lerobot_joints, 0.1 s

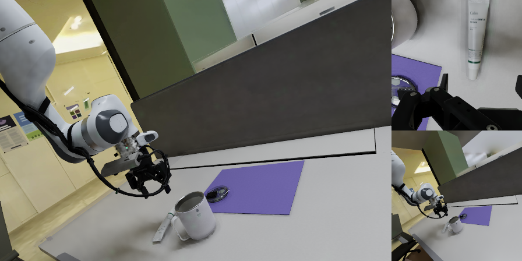R joints 11 22 8 -136 -10 161 9, 486 172 99, 3 0 -100, -29 96 -1, 85. Camera 111 -434 382, 72 66 -20, 55 -73 -40
{"j1.pos": 10.8, "j2.pos": 22.2, "j3.pos": 7.7, "j4.pos": -135.8, "j5.pos": -9.7, "j6.pos": 160.7, "j7.pos": 8.9, "grip.pos": 97}

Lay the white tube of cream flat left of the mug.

{"j1.pos": 8.1, "j2.pos": 13.6, "j3.pos": 11.0, "j4.pos": -138.0, "j5.pos": -5.1, "j6.pos": 152.7, "j7.pos": 4.3, "grip.pos": 100}
